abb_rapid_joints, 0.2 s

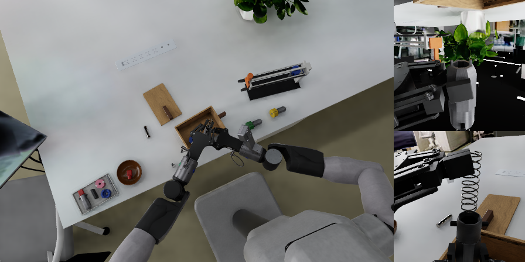R joints 16 36 -58 -106 48 0 -16, 449 46 155, 74 65 -18, 61 -76 -23, 25. L joints -66 60 105 -106 114 31 -3, 463 42 255, 63 -78 4, 78 63 -1, 14. Camera 283 172 1120, 20 -9 -98, -41 -91 0
T_ROB_R: MoveAbsJ [16.1,35.8,-57.9,-105.5,47.6,-0.2,-15.7], vmax, fine, tool0;
T_ROB_R: g_MoveTo 24.9;
T_ROB_L: MoveAbsJ [-66.1,59.8,104.7,-106.2,113.7,31.0,-3.3], vmax, fine, tool0;
T_ROB_L: g_MoveTo 14.0;

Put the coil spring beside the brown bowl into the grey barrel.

T_ROB_R: g_MoveTo 12.0;
T_ROB_L: MoveAbsJ [-65.6,59.3,105.0,-105.1,114.0,31.8,-2.8], vmax, fine, tool0;
T_ROB_L: g_MoveTo 0.0;
